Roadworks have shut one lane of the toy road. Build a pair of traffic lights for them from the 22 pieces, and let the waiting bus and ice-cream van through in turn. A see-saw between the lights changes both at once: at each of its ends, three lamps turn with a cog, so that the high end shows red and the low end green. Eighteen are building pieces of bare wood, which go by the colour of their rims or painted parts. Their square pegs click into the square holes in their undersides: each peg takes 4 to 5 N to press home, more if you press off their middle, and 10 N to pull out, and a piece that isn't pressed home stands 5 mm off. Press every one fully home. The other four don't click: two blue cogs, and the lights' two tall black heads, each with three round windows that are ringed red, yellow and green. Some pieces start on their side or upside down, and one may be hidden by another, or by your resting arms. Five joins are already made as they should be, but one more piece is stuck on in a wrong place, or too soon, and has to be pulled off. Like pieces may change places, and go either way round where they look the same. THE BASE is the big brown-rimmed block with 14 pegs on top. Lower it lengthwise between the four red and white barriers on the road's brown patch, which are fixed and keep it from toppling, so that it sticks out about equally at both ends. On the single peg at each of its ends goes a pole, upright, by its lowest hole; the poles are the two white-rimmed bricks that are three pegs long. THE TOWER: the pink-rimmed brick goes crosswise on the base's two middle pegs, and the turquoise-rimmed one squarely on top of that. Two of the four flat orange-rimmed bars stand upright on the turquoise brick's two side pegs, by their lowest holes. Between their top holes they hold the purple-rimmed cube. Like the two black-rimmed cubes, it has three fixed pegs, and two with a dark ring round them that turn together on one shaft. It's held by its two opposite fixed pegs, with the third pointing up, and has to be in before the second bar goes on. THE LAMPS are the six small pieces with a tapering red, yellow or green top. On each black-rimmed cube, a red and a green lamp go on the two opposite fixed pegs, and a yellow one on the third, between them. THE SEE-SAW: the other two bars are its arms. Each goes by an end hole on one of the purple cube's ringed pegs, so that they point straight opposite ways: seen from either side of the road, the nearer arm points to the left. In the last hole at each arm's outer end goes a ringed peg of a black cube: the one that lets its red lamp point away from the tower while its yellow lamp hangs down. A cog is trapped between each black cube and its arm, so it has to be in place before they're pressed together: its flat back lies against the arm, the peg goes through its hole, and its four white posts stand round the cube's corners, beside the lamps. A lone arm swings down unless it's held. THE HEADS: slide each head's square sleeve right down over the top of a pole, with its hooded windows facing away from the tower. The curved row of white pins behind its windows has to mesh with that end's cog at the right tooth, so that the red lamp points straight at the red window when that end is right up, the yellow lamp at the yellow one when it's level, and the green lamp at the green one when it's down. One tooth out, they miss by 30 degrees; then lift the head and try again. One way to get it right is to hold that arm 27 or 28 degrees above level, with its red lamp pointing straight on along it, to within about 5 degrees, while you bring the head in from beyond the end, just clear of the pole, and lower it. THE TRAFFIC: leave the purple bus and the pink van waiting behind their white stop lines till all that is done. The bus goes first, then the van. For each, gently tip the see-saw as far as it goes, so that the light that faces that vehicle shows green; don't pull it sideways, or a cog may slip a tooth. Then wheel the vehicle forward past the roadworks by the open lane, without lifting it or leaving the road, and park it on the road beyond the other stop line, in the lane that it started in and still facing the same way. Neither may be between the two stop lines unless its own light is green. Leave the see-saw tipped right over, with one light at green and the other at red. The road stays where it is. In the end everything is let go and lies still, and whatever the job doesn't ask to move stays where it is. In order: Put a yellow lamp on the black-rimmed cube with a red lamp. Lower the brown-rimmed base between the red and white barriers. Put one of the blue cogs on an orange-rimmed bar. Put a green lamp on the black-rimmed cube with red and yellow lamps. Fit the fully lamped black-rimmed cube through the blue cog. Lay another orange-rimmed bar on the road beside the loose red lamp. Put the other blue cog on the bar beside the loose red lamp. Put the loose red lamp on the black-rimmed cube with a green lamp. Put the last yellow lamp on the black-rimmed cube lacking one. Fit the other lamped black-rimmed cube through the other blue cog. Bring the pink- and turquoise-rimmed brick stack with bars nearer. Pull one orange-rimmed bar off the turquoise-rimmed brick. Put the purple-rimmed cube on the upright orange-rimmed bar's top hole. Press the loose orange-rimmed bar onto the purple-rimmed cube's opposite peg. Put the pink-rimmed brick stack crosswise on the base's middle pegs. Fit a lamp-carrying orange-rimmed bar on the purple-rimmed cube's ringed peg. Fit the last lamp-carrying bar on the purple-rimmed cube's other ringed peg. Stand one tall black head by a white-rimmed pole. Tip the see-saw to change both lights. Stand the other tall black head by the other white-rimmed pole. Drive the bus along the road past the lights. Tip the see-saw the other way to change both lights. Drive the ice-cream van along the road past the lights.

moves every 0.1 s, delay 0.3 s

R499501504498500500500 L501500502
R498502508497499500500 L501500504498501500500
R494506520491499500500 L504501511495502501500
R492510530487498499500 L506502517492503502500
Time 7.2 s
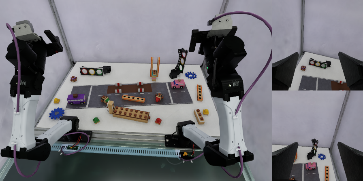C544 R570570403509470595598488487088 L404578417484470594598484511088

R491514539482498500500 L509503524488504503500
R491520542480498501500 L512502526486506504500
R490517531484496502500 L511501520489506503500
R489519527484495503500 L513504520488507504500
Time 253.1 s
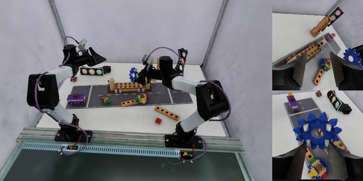C544 R499651437411518541540491591048 L451637467573508568558440444051

R527543492480508476490 L448519487495489526500
R529541488480507476490 L450517482493491526500
R530539484481506476490 L451517478492492526500
R523529486485504482490 L464514481493495520500
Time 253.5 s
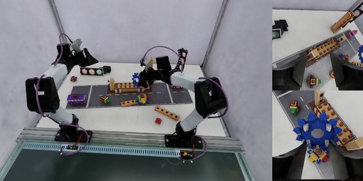C544 R506663439424546546551498586048 L435641467557525578579458456051

R524526483485503482490 L466514477492496519500
R526524482485502482490 L466514473492497520500
R522519485487501484490 L470510476493497516500
R525520481486501482490 L470508472492498517500
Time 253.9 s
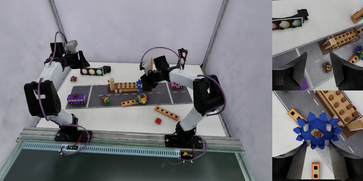C544 R514672436438566543557500582048 L422644462543541581590475464051

R528520478484501480490 L470508468491499518500
R523516481487500484490 L475507474492500514500
R526515477485500483490 L480507477493500512500
R530516473484499481490 L485506480494501509500
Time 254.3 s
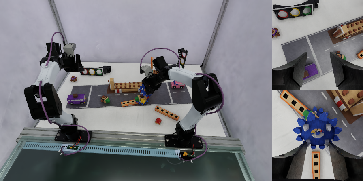C544 R519677433448577537559500581048 L415647456535550579594487467051

R535516470482499478490 L489505486495500506500
R536516469481498477490 L491501491497499504500
R529513473484498482490 L495499496
R525514476486498485490 L496498498
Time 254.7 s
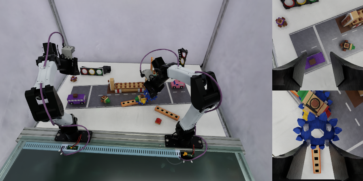C544 R526681428462588529560499580048 L409649450527560576595497468051

R520514479488498488490 L497497499
R517515482490498489490 L498497500
R513517483490498492490 L498496500
R510518484491499494490 L498496500
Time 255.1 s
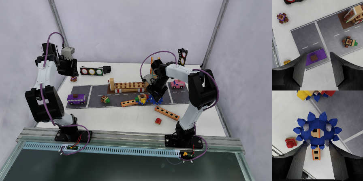C544 R534685422479596517559499581048 L407650447525563574595500468051

R509519484491499495490 L498496500
R508520485492499496490 L498496500
R506519487493499497490 L498496501
R505518489494499498490 L498496501
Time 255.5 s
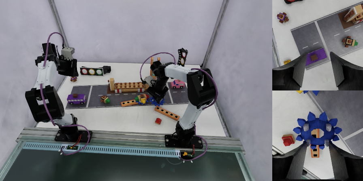C544 R536687421483597515558497582048 L407650447525563574595500468051

R504517490494499498490 L498497501
R504515490494500498490 L498498500
R504513490494500498490 L498499500
R504511490494500498490 L498499500
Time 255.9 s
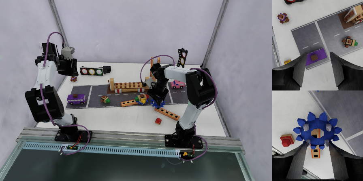C544 R537690420485598513557498582048 L407649447525563574595500468051

R504510489494500498490 L498499500
R504510488494500498490 L498499500
R504509488494500498490 L498499500
R504509488494500498490
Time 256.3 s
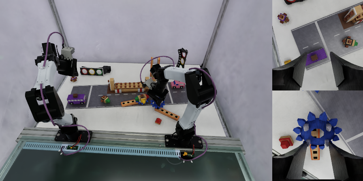C544 R537692420485598513557498582048 L407649447525563574595500468051

R504509488494500498490
R504509488494500498490
R504509488494500498490 L501499501
R504508488493500498490 L502499501
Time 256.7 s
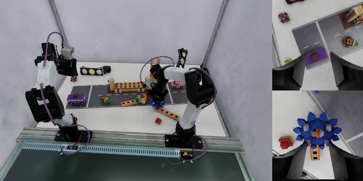C544 R537692420485598513557498582048 L406649447524563574595500469051

R504508487493500498490
R504508488494500499490
R504506488494500499490
R504506489494500499490
R503504490495500499490
R504504491495500499490
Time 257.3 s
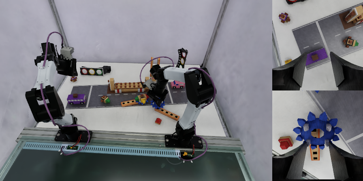C544 R537693420486598512557498582048 L406649447524562574595501469051

R504504491495500499490
R503504491495500499490
R504504491495500499490
R504504491495500499490
R504504491495500499490
R504504491495500499490
R504504491495500499490
R504504491495500499490
R503504492496500499490
R502503493497500499490
R500502495
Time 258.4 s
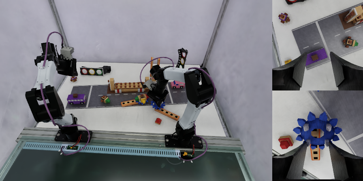C544 R538693419486598511557499582048 L406649447524562574595500469051

R500501498
hold
hold
R500503498
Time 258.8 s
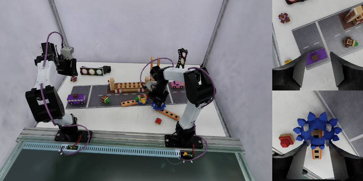C544 R538694418488599509557500582048 L406649447524562574595500469051

R500505498
R499507498
R498508500
R497508502
R496508503
R495507504503500502490
R495507504503500502490
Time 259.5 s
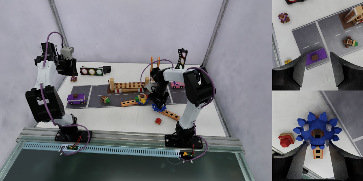C544 R539696416489599506557501582048 L406649447524562574595500469051

R495505505503500502490
R495502505503500502490
R495501506503500502490
R495500505
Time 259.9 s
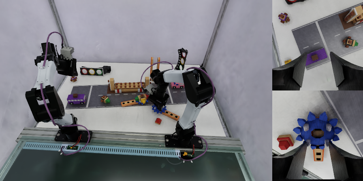C544 R540699415489599506557501582048 L406649447524562574595500469051

R495500505
R495500504
R495500504
R495500504
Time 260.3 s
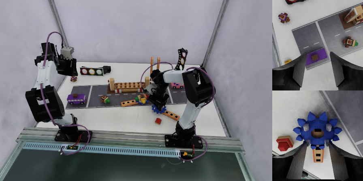C544 R539699415488599507557501582048 L406649447524562574595500469051

R496500504
R496500504
R496500503
R496500502
R496500502
R497500502
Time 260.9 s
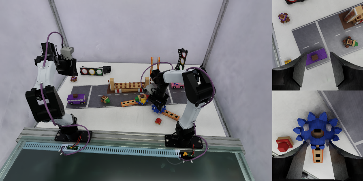C544 R539699416488599507557501582048 L406649447524562574595500469051

R497500502
R497500502
R497500502
R497500502
R497500502
R497499501
R498500500
R499500500
hold
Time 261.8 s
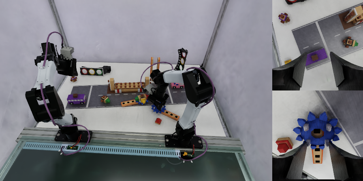C544 R539699416488599508557500582048 L406649447524562574595500469051

hold
R499500500
R498501500
R498502500
R498503499
R499503499
R499503499
hold
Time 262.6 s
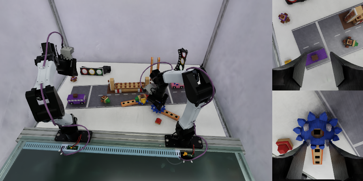C544 R538699417487599509556500583048 L406649447524562574595500469051

hold
hold
hold
R499501500499501500518 L502502500498499499500
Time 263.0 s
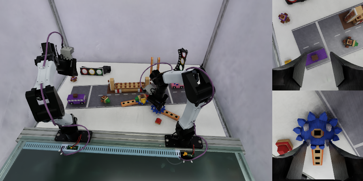C544 R538700417487599509556500583048 L406649447524562574595500469051

R499501500499501500518 L504504500496498497500
R500496500499500500517 L510510499491495494500
R501491499 L515515498487492492500
R503479499 L518520496482488490500
R505468498 L518523494479484490500
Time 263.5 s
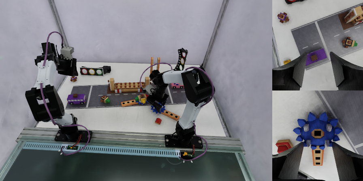C544 R538700416487599508556500583063 L406649448525563574595499469051

R508456504502503503500 L518524492477482491500
R510449510506506506500 L518524490476480492500
R515447517508511509500 L517524489477479494500
R519449521509515511500 L516523488477478496500
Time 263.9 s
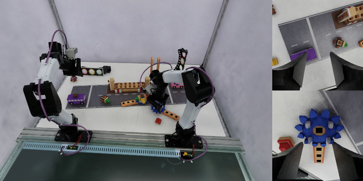C544 R539698415488599506556501583065 L414654449527570566596485477051

R514462516507511509500 L509518489482482498500
R515463516508512509500 L509517489483481500500
R516461516509513510500 L510517489483480501500
R513463515509511509500 L509514489486484502500
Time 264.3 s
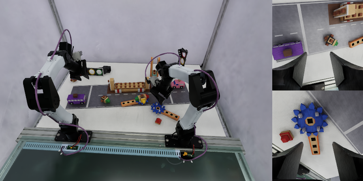C544 R542687420483597514564500577065 L420660448524579556597475493051

R518458518512514510500 L510517488485483503500
R519457517513514511500 L509518487484480505500
R515463514511512509500 L507515489486484505500
R521459516513514509500 L509516488486482507500
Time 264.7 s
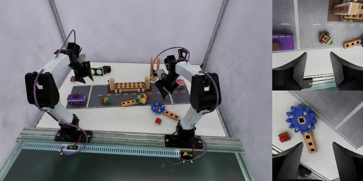C544 R547679425478594524574500567065 L426664446519587546596473512051

R522458515514514510500 L507517487486479509500
R517463513513511509500 L504514488489482509500
R524460514516514508500 L507516486489481510500
R524458515518514508500 L505517485489478512500
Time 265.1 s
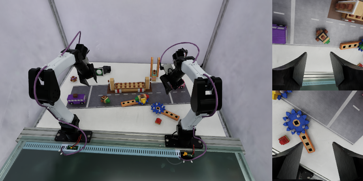C544 R553672428475590535583501556065 L431669445512592537593477528051

R519463514516511507500 L502513487491482512500
R527460515519513506500 L505515487492481514500
R528458515521513506500 L503515486494478516500
R523462514519510505500 L499511488496482515500
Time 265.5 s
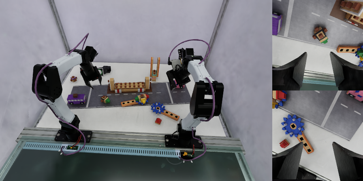C544 R560666430475585547590503543065 L437673443502595530589484543051

R527461512520511504500 L501513487498481517500
R527463510520511503500 L499512488500479519500
R526466508518510503500 L502513489503477523500
R525469506517510502500 L506514487505478524500
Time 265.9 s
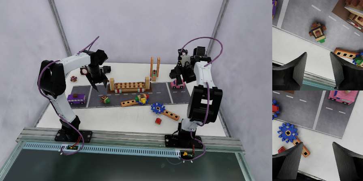C544 R569659432479577560595502531065 L443677441491597524583493556051

R512478505512504501500 L503512489510478525500
R506485505509502501500 L499508491514479525500
R502489504506500500500 L491502494512484521500
R503490503505500500500 L488501497514487519500
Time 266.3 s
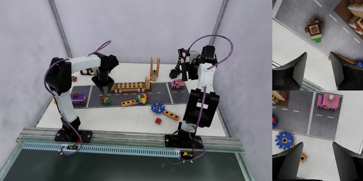C544 R576653433484569571598501521065 L450681439478594524574501567051

R503490502505501499500 L486500498514489518500
R503490502505501499500 L486499498512492517500
R504490502505501499500 L486503497508495516500
R504490502505501499500 L482502499506496514500
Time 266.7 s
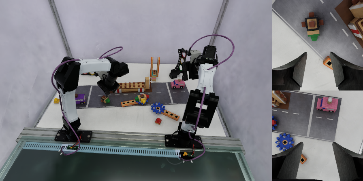C544 R576652434484566573598502520065 L456685437461587529561501579051

R504490502505501499500 L479502501505497513500
R504490502505501499500 L479503500504499513500
R504490502505501499500 L479505499503501512500
R504490502505501499500 L479507498501502512500
